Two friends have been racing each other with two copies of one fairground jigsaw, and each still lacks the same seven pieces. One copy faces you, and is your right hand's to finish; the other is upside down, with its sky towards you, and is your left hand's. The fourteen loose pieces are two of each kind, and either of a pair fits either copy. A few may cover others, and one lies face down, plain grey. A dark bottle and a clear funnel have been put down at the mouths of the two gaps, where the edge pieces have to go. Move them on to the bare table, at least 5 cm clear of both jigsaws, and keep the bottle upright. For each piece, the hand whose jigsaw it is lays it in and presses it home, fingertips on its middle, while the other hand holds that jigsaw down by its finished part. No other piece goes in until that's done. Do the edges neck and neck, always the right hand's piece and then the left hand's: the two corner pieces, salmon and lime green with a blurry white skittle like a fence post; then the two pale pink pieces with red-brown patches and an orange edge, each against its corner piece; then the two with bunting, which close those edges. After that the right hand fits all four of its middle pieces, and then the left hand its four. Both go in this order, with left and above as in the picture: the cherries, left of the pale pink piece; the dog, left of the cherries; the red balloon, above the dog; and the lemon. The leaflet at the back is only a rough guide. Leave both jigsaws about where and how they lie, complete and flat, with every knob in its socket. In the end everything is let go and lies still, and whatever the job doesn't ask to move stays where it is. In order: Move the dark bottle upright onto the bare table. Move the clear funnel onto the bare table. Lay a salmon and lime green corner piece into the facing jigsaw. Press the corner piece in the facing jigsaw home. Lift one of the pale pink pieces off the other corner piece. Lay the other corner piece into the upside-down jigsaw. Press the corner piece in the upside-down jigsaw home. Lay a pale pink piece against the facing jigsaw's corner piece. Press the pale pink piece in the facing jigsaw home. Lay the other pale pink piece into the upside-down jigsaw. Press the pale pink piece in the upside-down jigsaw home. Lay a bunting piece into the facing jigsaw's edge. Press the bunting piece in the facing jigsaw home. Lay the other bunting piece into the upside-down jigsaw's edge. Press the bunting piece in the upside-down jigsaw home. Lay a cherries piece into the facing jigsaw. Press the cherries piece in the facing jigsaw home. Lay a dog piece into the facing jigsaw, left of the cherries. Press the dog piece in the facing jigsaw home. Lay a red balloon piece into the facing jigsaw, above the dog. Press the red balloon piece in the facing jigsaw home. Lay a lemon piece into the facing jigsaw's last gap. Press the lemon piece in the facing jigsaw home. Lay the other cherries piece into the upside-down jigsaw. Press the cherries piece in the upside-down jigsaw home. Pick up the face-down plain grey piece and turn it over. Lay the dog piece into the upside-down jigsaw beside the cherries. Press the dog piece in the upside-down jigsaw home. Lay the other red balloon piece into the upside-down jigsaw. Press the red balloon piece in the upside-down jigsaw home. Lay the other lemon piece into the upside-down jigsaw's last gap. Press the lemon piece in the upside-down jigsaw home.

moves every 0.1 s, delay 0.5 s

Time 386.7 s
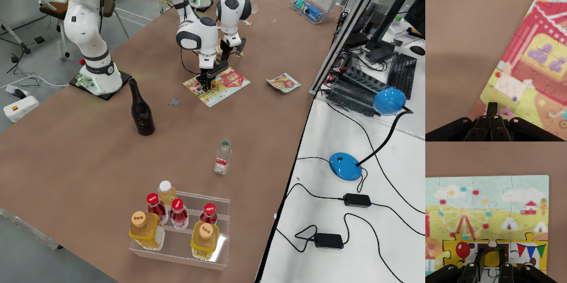C556 R506717483502600501425503434018e426565485 L531719533501600502469502405000e510603640

R498506501 L499513503
R498507501 L499513503
R497508501 L499513503
R497508501 L499513503
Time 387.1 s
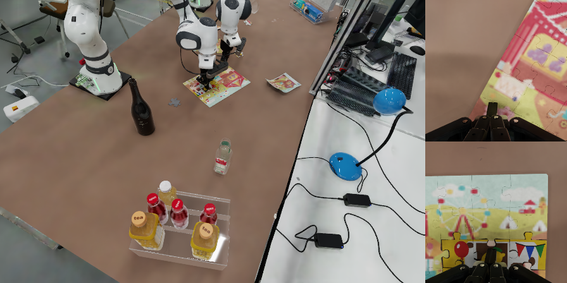C556 R506717483502600501425502434000e426565485 L531719533501600502469502405000e510603640

R497509502 L499513503
R498510502 L499513503
R498511502 L499513503
R498512501 L499513503
R499510501 L499513503
R499509501 L499513503
R499509501 L499513503
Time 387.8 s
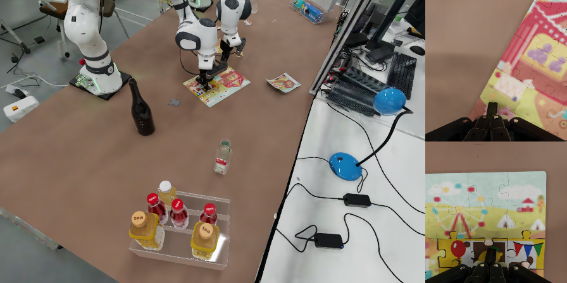C556 R505718483501600501425502434000e426565485 L531719533501600502469502405000e510603640

R499509501 L499513503
R499509501 L499513503
R499509501 L499513503
R499509501 L499513503
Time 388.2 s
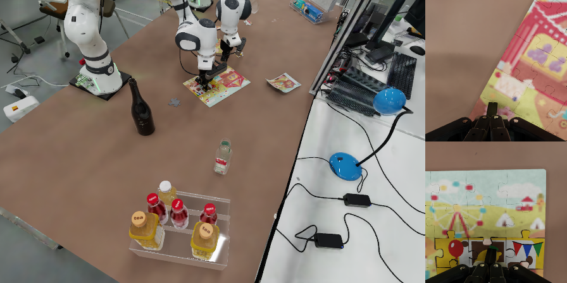C556 R504719483501600501425501434000e427565485 L531719533501600502469502405000e510603640

R499509501 L499513503
R499502501 L499504502
R500496500 L500495500
R500491500 L500491500
R500486500 L500486500
R499476509499497501500 L503477510499503500540
R498467519499494501500 L506469521500506500540
R495466539499489501500 L513469543500509501540
R493468554499486501500 L518472563501511501540
R491476566499484501500 L522480580501512501540
R489484571498483502500 L522486590501513501540
R490490571498483502500 L519489595500514501533
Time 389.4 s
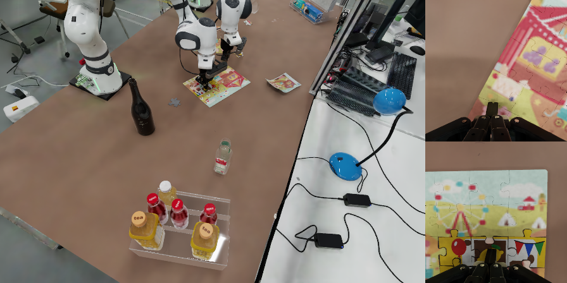C556 R505717484501600501426502433000e425564485 L532716532501600501467501406006e511601640

R493492570497483502500 L517490596500514500524
R496493569497484501500 L516490596500514500515
R499495568497484501500 L516489595500514500506
R501497569497484501500 L516489594500514500500
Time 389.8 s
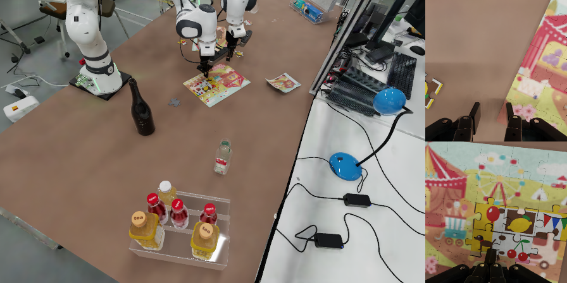C556 R504710501502600503436503423000e421562489 L539711543501600501457501410042e514590647

R502499569497483501500 L517490593500513500500
R504501570496483501500 L517490592499513500500
R504501570496483501500 L517490591499513500500
R505503570496484501500 L517490590499513500500
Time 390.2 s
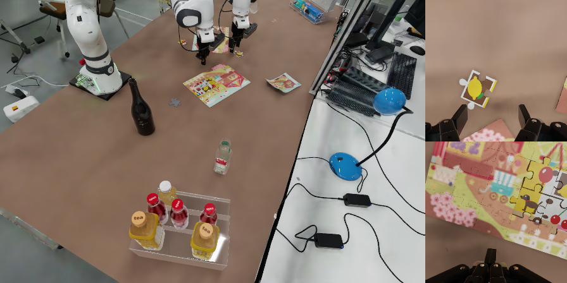C556 R500709525501600504452504413000e419562495 L548711566501600502444502417071e518577658

R506505570496484500500 L517490589499514500500
R507509560496486500500 L517490588499514500500
R507513551496488500500 L516490587499513500500
R509516531496493500500 L516490586499513500500
